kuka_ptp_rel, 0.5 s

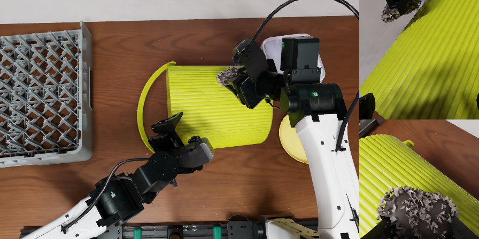R joints 3 83 80 -50 -30 -28, 368 -156 285, 51 51 -69, 67 -74 -5, 44. L joints -60 68 45 -4 -21 27, 246 -43 256, 74 -53 -41, -66 -49 -57, 91. Camera 66 -15 885, 32 -1 -95, -3 -100 0

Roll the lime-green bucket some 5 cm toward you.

R: PTP_REL {A1 -1.49, A2 -1.38, A3 -0.35, A4 -1.91, A5 -0.53, A6 -0.99}
R: GRIP(36.9)
L: PTP_REL {A1 15.58, A2 13.15, A3 24.73, A4 -24.18, A5 22.90, A6 -4.58}
